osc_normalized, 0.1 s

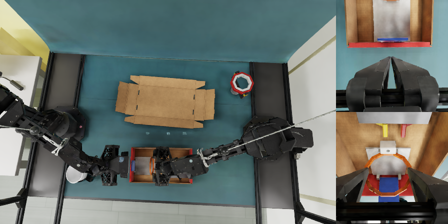R -152 31 64, -2 41 -91, -100 -4 0, 59. L -155 160 94, 2 -43 -90, -100 -4 0, 0. Camera -151 -23 1026, 24 1 -97, 5 -100 0

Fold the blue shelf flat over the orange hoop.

[-0.001, 0.050, -0.023, 0.000, 0.000, 0.000, -0.88, 0.000, 0.000, 0.000, 0.000, 0.000, 0.000, 1.00]
